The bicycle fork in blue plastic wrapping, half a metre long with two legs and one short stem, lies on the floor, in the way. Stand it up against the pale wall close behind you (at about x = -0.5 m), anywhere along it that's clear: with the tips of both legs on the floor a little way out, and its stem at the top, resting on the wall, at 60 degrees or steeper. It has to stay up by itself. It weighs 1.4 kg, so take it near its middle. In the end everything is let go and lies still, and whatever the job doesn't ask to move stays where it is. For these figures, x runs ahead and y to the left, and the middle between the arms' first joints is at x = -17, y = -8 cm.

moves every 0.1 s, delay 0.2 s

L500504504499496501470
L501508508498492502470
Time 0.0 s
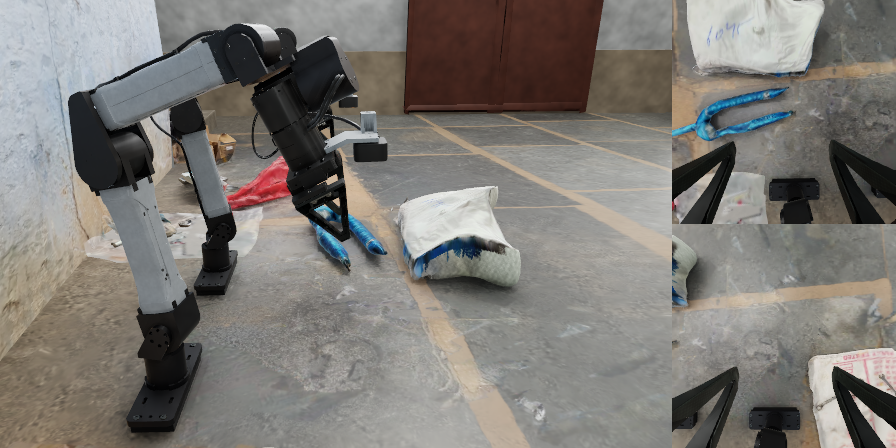C521 R503563417546589502503501400098 L498565545544590500503498400099

L501515516496485504485
L502519522495479505500
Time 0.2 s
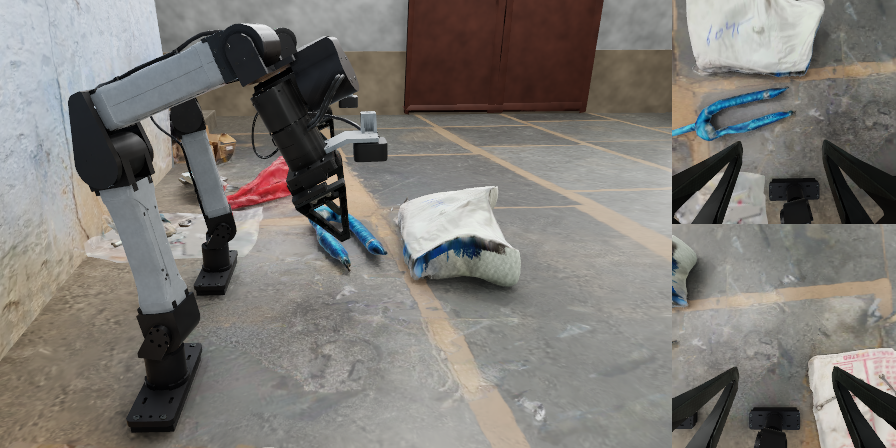C521 R503563417546589502503501400098 L498565545543590500504498400077

L503523525494476506500
L504524525494474506500
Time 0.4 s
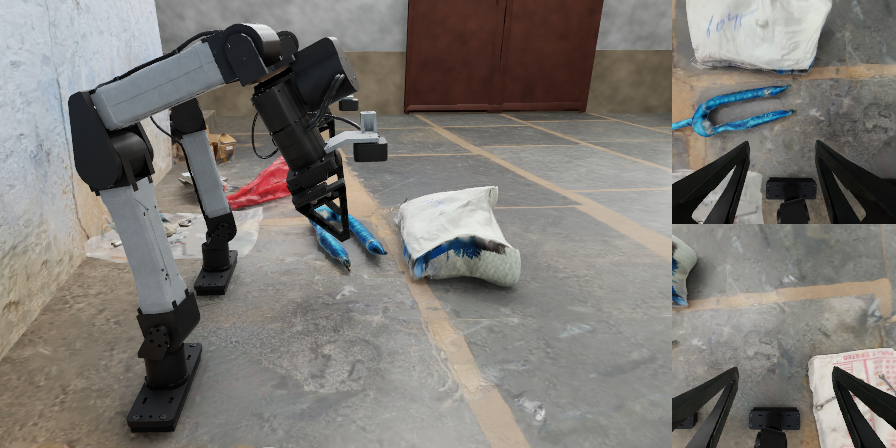C521 R503563417546589502503501400098 L498567547541591501511496401069

L503524525494474506500
L502523525494473505500
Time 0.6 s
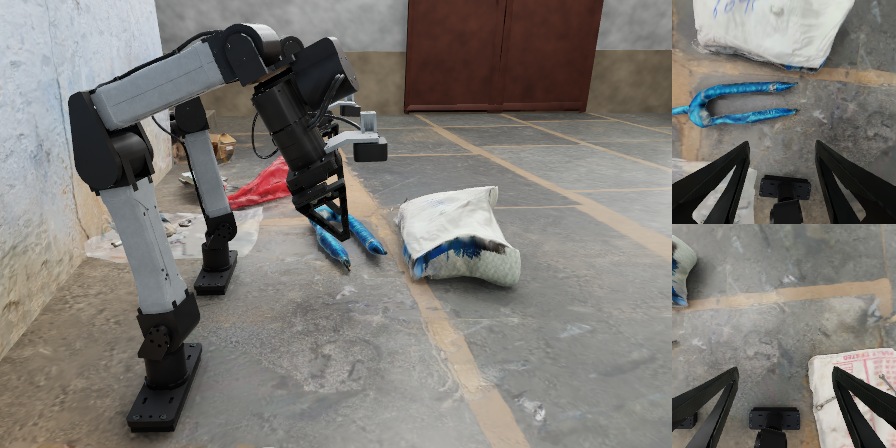C521 R503563417546589502503501400098 L498571551537593503522494403069

L501524525494473505500
L501524525495472505500
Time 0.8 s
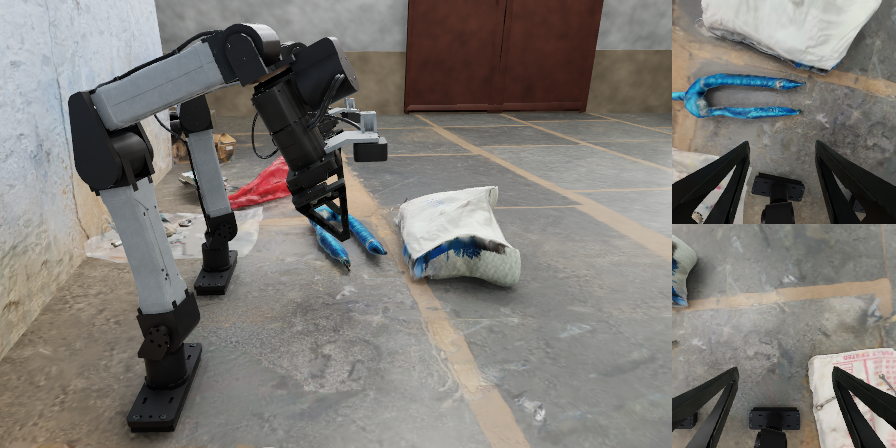C521 R503563417546589502503501400098 L498575554533594504534492406069

L500525525495472505500
L500526525495472505500
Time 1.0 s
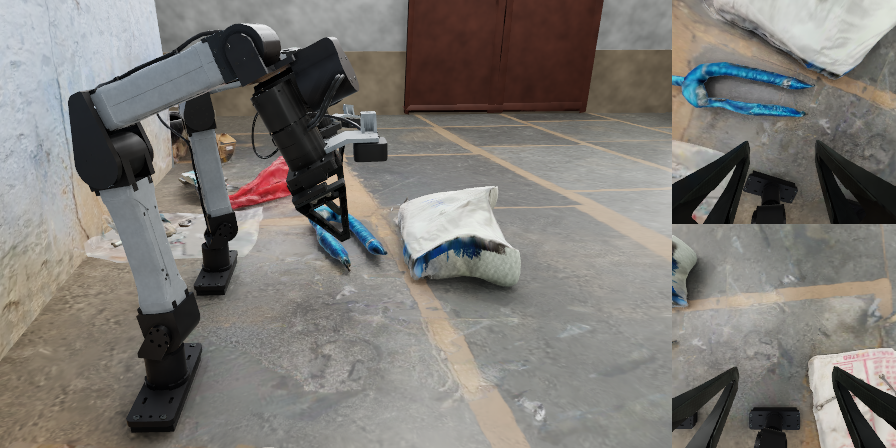C521 R503563417546589502503501400098 L498579558530595505546491412069

L498526525495472505500
L498527525495472505500
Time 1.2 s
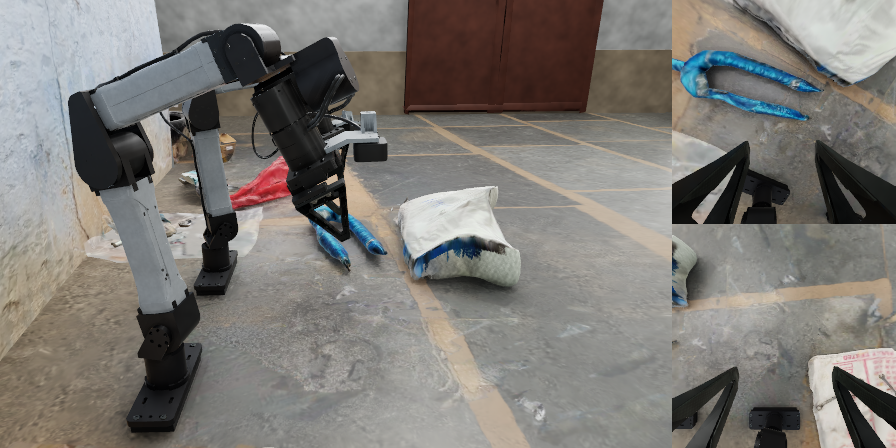C521 R503563417546589502503501400098 L498583561526596506558490419069

L497527525495472505500
L497528524495472505500
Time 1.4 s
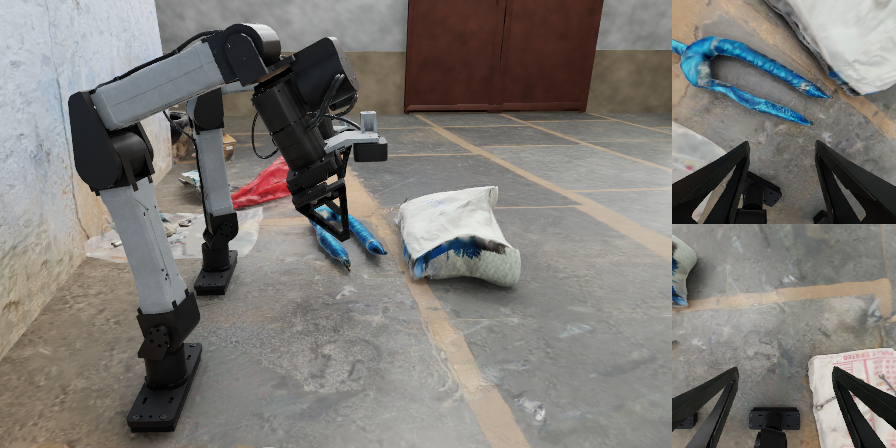C521 R503563417546589502503501400098 L498588565522597507568490427069

L496528524496472505500
L495528523496472505500
